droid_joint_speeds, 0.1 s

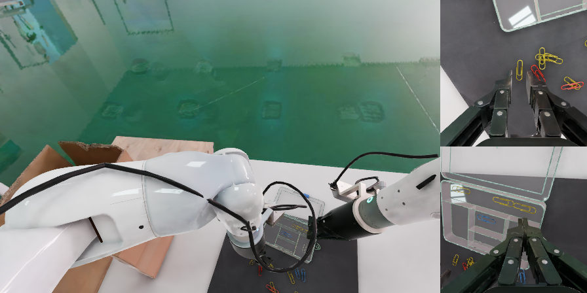R joints 91 -74 -72 36 -98 -67 107, 485 -94 36, 9 30 -95, -4 -95 -31, 0. L joints -93 82 83 -70 114 81 -122, 391 54 44, 5 -5 -100, -47 -88 2, 18. Camera 225 20 713, 60 25 -76, 26 -96 -12

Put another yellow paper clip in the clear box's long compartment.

[-0.01, -0.01, 0.00, -0.02, 0.00, 0.01, -0.01, 1.00, -0.01, 0.00, 0.00, 0.01, -0.01, 0.00, 0.01, 0.81]
